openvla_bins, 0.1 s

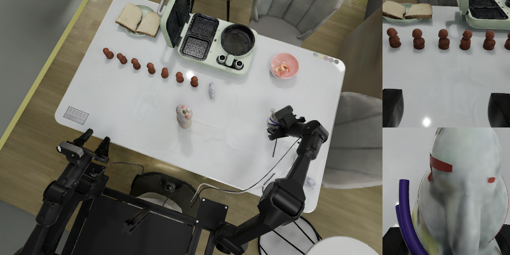R 366 -5 875, -15 -10 98, 86 -50 8, 57. L -339 33 753, 35 -80 49, 93 36 -8, 55. Camera 944, 0 -21 -98

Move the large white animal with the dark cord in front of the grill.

134 113 129 135 130 145 47 128 128 128 128 128 128 170
